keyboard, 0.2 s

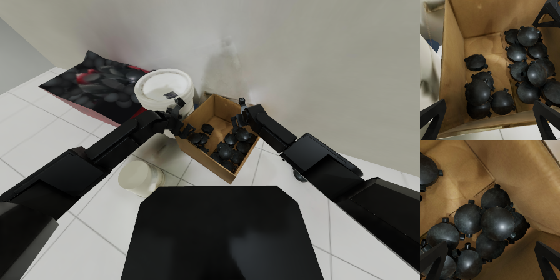R 177 523 420, 0 91 42, 96 -12 25, 99. L -116 432 346, 51 70 50, 70 0 -71, 99. Base. Camera 755, -1 86 51, 100 1 0

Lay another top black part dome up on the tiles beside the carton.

R> a9 f51 w5 k6 q4 l6
